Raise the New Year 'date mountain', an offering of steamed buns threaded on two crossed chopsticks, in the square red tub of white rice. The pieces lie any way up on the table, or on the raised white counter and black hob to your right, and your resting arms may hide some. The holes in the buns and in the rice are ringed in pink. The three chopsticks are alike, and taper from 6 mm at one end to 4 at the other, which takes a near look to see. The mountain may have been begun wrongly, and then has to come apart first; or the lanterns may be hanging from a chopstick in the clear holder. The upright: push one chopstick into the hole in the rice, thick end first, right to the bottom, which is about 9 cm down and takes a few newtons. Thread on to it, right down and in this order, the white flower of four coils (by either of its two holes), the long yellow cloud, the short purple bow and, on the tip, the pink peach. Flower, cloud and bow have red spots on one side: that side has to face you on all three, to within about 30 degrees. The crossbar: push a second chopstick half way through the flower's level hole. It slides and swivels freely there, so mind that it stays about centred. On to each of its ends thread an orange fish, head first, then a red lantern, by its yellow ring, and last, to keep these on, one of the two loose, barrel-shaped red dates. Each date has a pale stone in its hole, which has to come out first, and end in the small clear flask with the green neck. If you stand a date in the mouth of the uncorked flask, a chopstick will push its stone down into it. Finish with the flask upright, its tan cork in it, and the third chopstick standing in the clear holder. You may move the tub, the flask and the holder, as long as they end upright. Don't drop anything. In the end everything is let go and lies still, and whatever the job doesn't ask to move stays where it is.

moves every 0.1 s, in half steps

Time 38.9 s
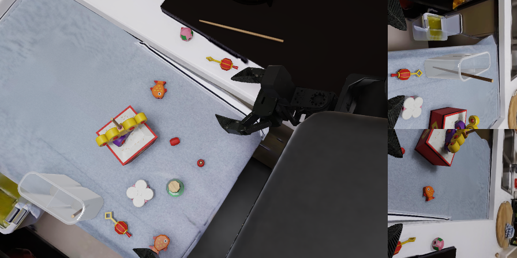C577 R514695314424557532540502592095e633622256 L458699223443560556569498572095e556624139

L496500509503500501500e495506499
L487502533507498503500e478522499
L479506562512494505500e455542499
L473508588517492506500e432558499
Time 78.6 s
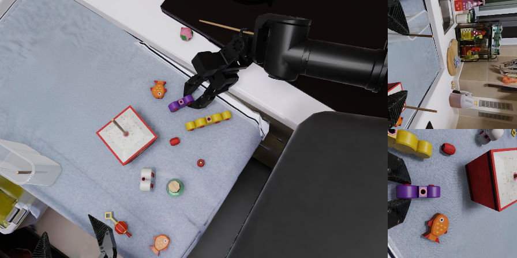C577 R497732321443577471456500590022e604645305 L441670248465517592593500536084e520633128

R496500498
R498500497
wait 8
R500500500500500500514 L505506513500504500460
R500500500500500500512 L513510525500508500460
R500500500500500500510 L529520557500518500460
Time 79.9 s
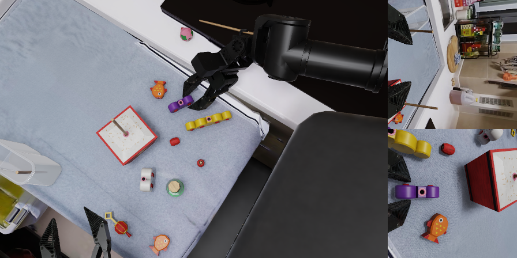C577 R497732321442577471456500590031e604645305 L443672252469517593595500532053e518635130

L540530583500526500468
R508488505 L548536604500532500481
R517476509 L551538614501534502490
R528464516 L546532605503532501500
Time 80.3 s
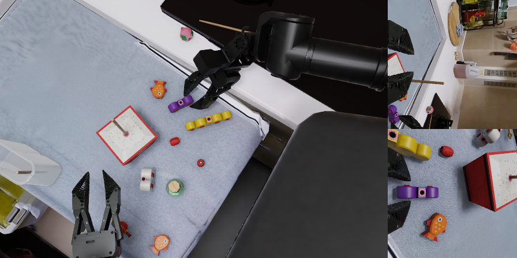C577 R498730321442576471455500589033e605644305 L452679269488518598599501513029e509643139

R535456519502500499500 L542528594503528501500
R520460523506492499500 L529520571501520502500
R504466526509484499500 L523514554500516500500
R482456543516466500500 L512510532500510500500
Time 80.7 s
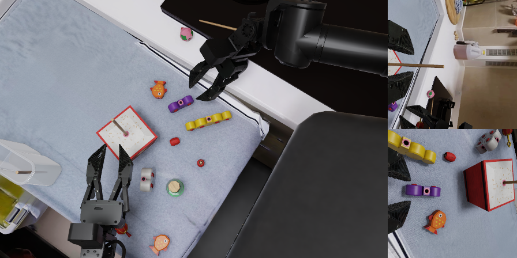C577 R501721325446578469447497585033e608639311 L459684285504517598600500496029e501650150

R468444559522452501500 L508506521501506502500
R464438584529444501500 L505502509
R468438591531438500500 L502500503
R474444597532436499500
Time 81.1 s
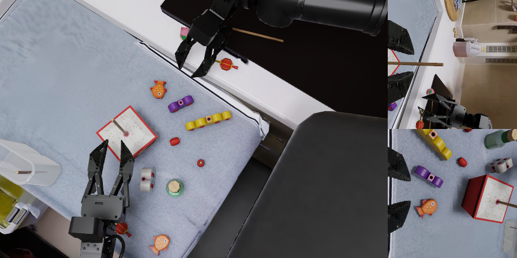C577 R496710337461584462416484552033e597633327 L459684287506517598600501494029e500650152

R478448599532438499500
R486456597531438500500
R491460594532438502500
R500468591531440500500
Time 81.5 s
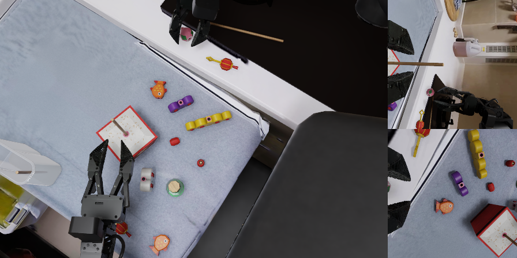C577 R497704354479592467402478502033e581626338 L460684287506517598600501494029e500650152

R502472582529440501500
R508478577529440501500
R513482569529438501500
R521488559528438500500
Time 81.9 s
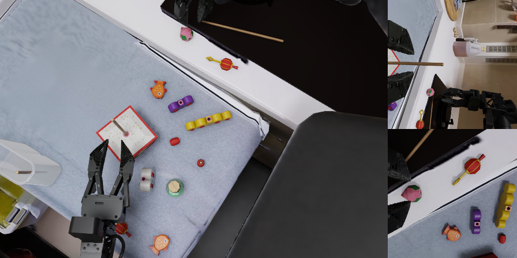C577 R502702367492598480414483452033e566618344 L460684287506517598600501494029e500650152

R526490552526440501500
R532496539527440503500
R542502531529436501500
R550512517525440499500e571472518
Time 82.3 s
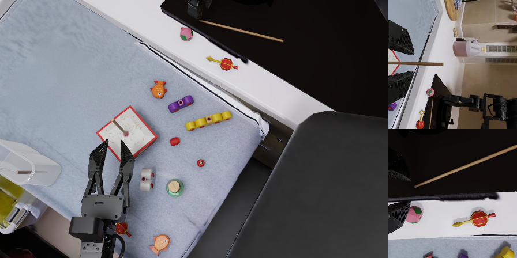C577 R508703374496600497444495417033e568612346 L460684287506517598600501494029e500650152

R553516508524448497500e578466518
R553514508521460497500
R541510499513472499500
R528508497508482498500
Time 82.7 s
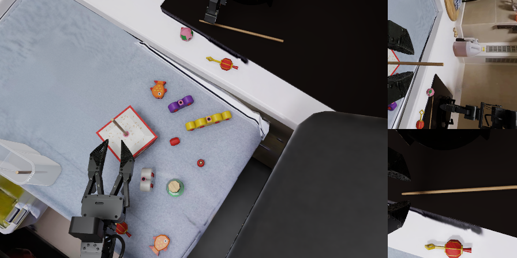C577 R516706374496600508468506405033e579608348 L460684287506517598600501494029e500650152

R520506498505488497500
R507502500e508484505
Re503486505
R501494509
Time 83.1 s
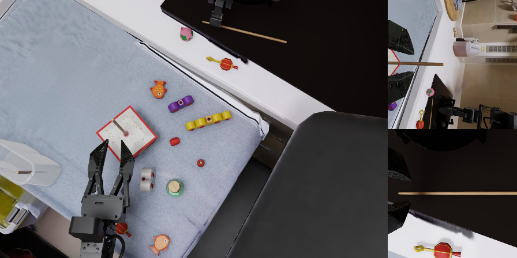C577 R518707374497600509472508404033e581606349 L460684287506517598600501494029e500650152

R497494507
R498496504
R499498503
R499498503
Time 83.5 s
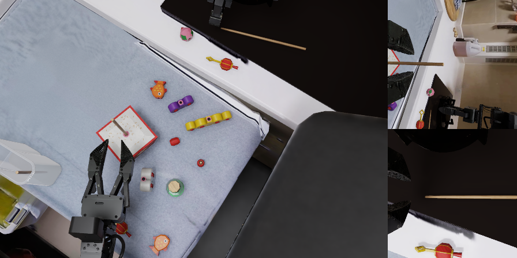C577 R518707374497599509472508404033e581606349 L460684287506517598600501494029e500650153

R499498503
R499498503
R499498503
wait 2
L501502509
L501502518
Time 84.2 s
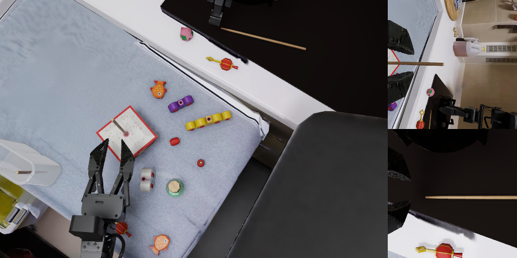C577 R518706374497599510472508404033e581606349 L460685288506517598600501494029e500651154

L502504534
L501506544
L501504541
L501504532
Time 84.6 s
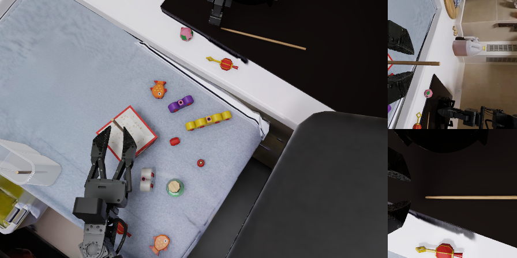C577 R518706374497599510472508404033e581606349 L460686295506517598600501493029e499653159

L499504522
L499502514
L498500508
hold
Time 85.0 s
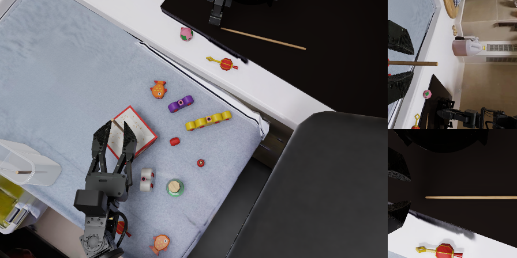C577 R518706374497599510472508404033e581606349 L460686298506516598600501493029e499654162

hold
hold
hold
L500502500500500500471
L500500500500500500471
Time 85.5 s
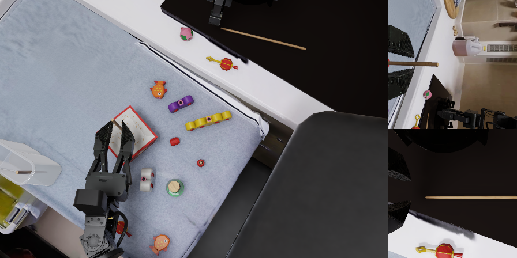C577 R518706374497599510472508404033e581606349 L460686298506517598600501494013e499654162

L500500500500500500480
hold
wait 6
L500492500
L500484500
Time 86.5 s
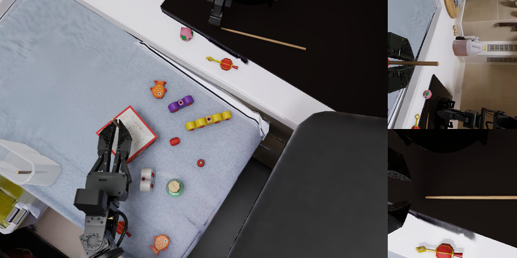C577 R518706374497599510472508404033e581606349 L461686298506517598600501493005e499654162

L499482498
L497484499
L497492499
L497496499
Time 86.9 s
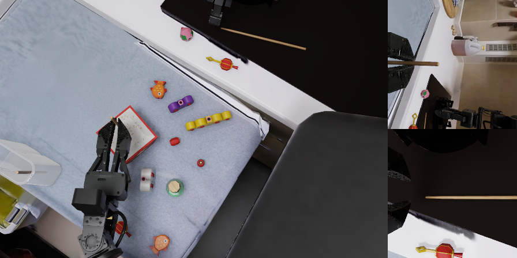C577 R518706374497599510472508404033e581606349 L461684298506517598600501493005e499654161

hold
hold
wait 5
R511500496497500499490 L500484500
R522500489495500499490 L500470500
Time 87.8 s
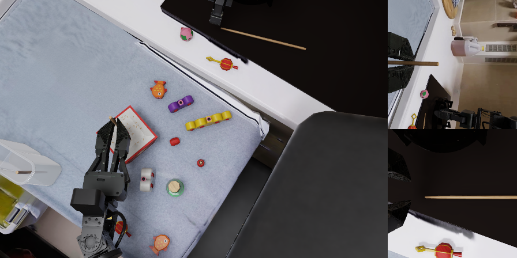C577 R519706374497600509472507404029e582605349 L460682298506517598600501494005e499653160

R544500481492500498492 L500446500
R560500471488498495500 L500432500
R558502477490498494500 L500424500
R547502481492498495500 L502424499
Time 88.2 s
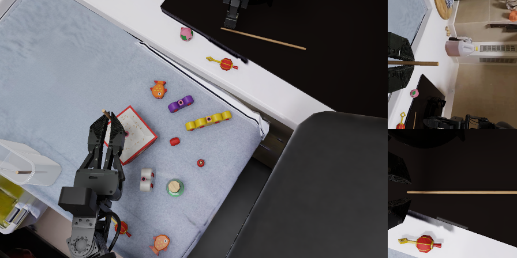C577 R528706369498600501473501404023e588602349 L460668298506517598600501494005e497652158

R532502488 L502424499
R522502494 L500424500
R512502493e504486502 L496444489500496500496
R506502494e498488504 L490462480500490500496
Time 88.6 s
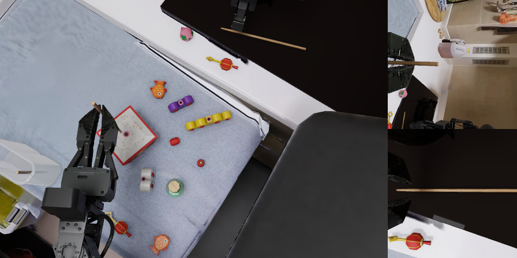C577 R532706367499600500473500404023e590600349 L459655296503517599600501496005e496651155

L481486444500484500496
R497498502 L470494415500478500496
L461512391496476498496
L461518379498476497496
